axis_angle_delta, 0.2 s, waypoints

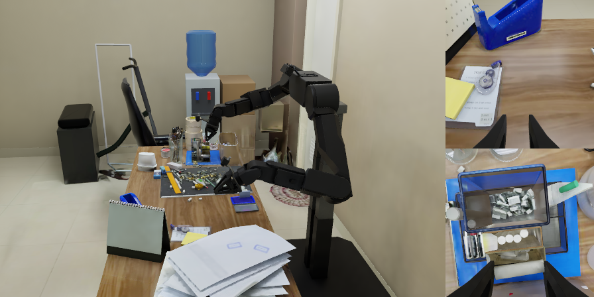R 436 -377 116, 36 -5 -93, -12 -99 0, 44. L 434 326 135, 86 -3 -50, -3 -100 1, 20. Camera 533 1733 824, -8 -94 -34, -100 9 0

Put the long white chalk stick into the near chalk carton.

right position: -0.3 0.2 -1.9; rotation: 0.45 0.79 0.42 1.2; gripper: 3.2
left position: 0.0 0.0 0.0; rotation: 0.12 0.83 0.54 0.6; gripper: 2.0
